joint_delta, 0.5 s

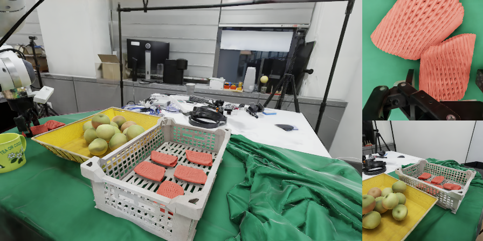R joints 29 58 25 -86 -43 144 -59, 472 556 20, 16 6 -98, -69 -71 -16, 84. Camera 93 -297 357, 86 38 -34, 42 -91 5

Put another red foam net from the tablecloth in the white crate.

R498496500495499502502437
